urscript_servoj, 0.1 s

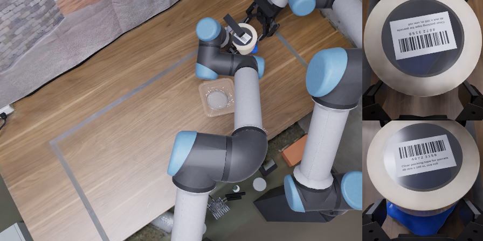R joints -213 -51 77 -99 -65 -127, 672 -404 89, 0 49 -87, 100 0 0, 79. L joints -222 -37 64 -137 -111 44, 672 -295 79, 0 -49 -87, -100 -1 0, 79. Camera 238 248 1252, 24 -16 -96, -57 -82 0
servoj([-3.7157, -0.8910, 1.3509, -1.7314, -1.1415, -2.2145]) # right
rq_move(18) # right
servoj([-3.8714, -0.6509, 1.1153, -2.3921, -1.9457, 0.7614]) # left
rq_move(18) # left

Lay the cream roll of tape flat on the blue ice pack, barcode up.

servoj([-3.7187, -0.8689, 1.3297, -1.7231, -1.1403, -2.2193]) # right
servoj([-3.8797, -0.6342, 1.0857, -2.3891, -1.9463, 0.7581]) # left
